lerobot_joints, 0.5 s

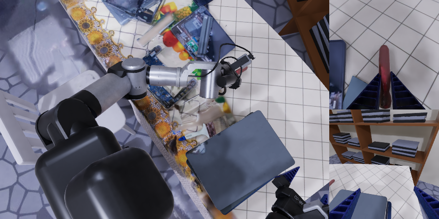R joints -25 -28 -25 -135 -39 81 -86, 498 -289 307, 95 17 -26, 18 -98 -1, 103. L joints -59 28 -36 -69 22 64 47, 631 140 52, 70 0 -72, -1 -100 -1, 20. Camera 170 -7 1012, 11 18 -98, 85 -53 0
{"right_j1.pos": -24.9, "right_j2.pos": -28.0, "right_j3.pos": -25.2, "right_j4.pos": -135.5, "right_j5.pos": -39.2, "right_j6.pos": 81.4, "right_j7.pos": -86.3, "right_grip.pos": 100, "left_j1.pos": -59.3, "left_j2.pos": 28.0, "left_j3.pos": -35.8, "left_j4.pos": -68.7, "left_j5.pos": 21.5, "left_j6.pos": 63.7, "left_j7.pos": 47.3, "left_grip.pos": 19}

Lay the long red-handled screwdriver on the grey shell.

{"right_j1.pos": -24.9, "right_j2.pos": -28.0, "right_j3.pos": -25.2, "right_j4.pos": -135.5, "right_j5.pos": -39.2, "right_j6.pos": 81.4, "right_j7.pos": -86.3, "right_grip.pos": 100, "left_j1.pos": -64.3, "left_j2.pos": 26.0, "left_j3.pos": -36.4, "left_j4.pos": -82.7, "left_j5.pos": 23.1, "left_j6.pos": 77.7, "left_j7.pos": 45.2, "left_grip.pos": 0}
